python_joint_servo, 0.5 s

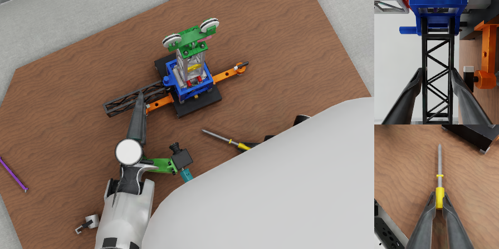R joints 4 -33 39 -2 18 1 2, 192 -90 30, 64 56 -52, 65 -76 0, 8. L joints -32 10 -49 45 62 35 -2, 328 37 82, 83 -55 0, 0 1 -100, 34. Camera 151 45 817, 15 -8 -99, -45 -89 0
right.servo_j([0.065, -0.575, 0.677, -0.028, 0.306, 0.022, 0.032])
right.gripper.move(0.008)
left.servo_j([-0.550, 0.171, -0.859, 0.790, 1.088, 0.605, -0.038])
left.gripper.move(0.034)

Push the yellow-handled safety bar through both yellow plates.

right.servo_j([0.114, -0.647, 0.639, -0.232, 0.340, -0.014, 0.156])
right.gripper.move(0.000)
left.gripper.move(0.000)
